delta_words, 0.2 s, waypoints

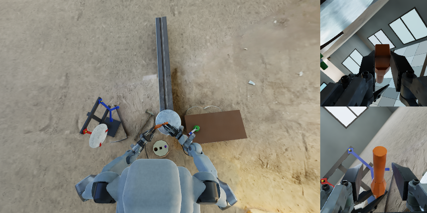R 21 1231 324, -77 -1 64, 45 71 55, 42. L -53 1289 313, 63 4 77, -59 -63 51, 18. Camera 1516, -1 93 36, 100 1 0

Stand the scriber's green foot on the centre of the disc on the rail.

R right 59 down 6 near 29 ccw 1 tipright 6 open 6 L right 1 up 1 near 2 tipaway 1 cw 1 tipleft 1 close 18
